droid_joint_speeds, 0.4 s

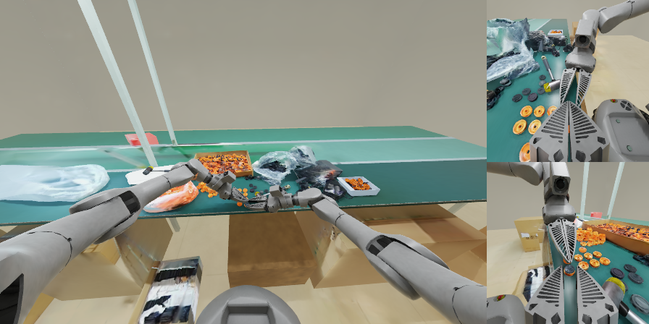R joints -25 -29 -34 -59 18 8 60, 569 -10 18, 24 89 -40, 97 -26 0, 32. L joints 0 36 61 -63 -22 7 -64, 572 13 43, 2 -74 -67, -100 -3 0, 0. Base. Camera 50 24 638, 84 0 -54, 0 -100 0

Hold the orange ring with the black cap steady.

[0.02, 0.04, -0.02, 0.02, -0.01, 0.00, -0.02, 0.73, -0.06, 0.03, 0.14, 0.00, -0.11, -0.02, 0.05, 1.00, 0.000, 0.000, 0.000]
